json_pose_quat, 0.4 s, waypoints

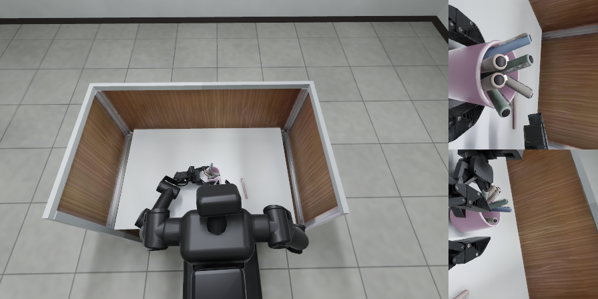R 329 -27 123, 96 19 -21, 13 -96 -25, 45. L 403 26 38, 16 -94 -31, -99 -17 0, 88. Camera -116 -19 1400, 46 -1 -89, -2 -100 0
{"right": {"position": [0.329, -0.027, 0.123], "rotation": [0.143, -0.776, 0.027, -0.614], "gripper": 0.045}, "left": {"position": [0.403, 0.026, 0.038], "rotation": [0.379, 0.619, -0.520, 0.450], "gripper": 0.088}}

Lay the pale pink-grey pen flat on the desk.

{"right": {"position": [0.320, -0.012, 0.115], "rotation": [0.167, -0.693, 0.041, -0.700], "gripper": 0.046}, "left": {"gripper": 0.080}}
